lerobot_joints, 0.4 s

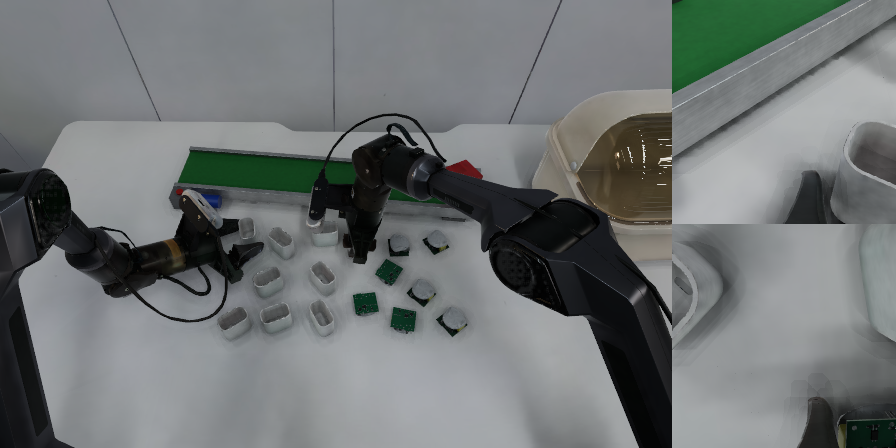R joints 35 143 -115 0 59 -49, 420 -6 23, 6 11 -99, 99 -11 5, 53. L joints 7 135 -53 64 -58 -13, 426 195 22, 58 -69 -45, -76 -65 2, 61. Camera -13 33 677, 58 0 -82, -1 -100 0
{"right_j1.pos": 34.8, "right_j2.pos": 142.9, "right_j3.pos": -115.2, "right_j4.pos": -0.3, "right_j5.pos": 58.6, "right_j6.pos": -48.9, "right_grip.pos": 54, "left_j1.pos": 7.4, "left_j2.pos": 135.5, "left_j3.pos": -53.0, "left_j4.pos": 63.7, "left_j5.pos": -58.4, "left_j6.pos": -12.6, "left_grip.pos": 62}

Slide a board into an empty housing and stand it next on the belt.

{"right_j1.pos": 34.7, "right_j2.pos": 143.6, "right_j3.pos": -114.7, "right_j4.pos": 0.2, "right_j5.pos": 57.4, "right_j6.pos": -49.0, "right_grip.pos": 52, "left_j1.pos": 7.0, "left_j2.pos": 136.4, "left_j3.pos": -53.8, "left_j4.pos": 63.0, "left_j5.pos": -58.5, "left_j6.pos": -12.2, "left_grip.pos": 62}
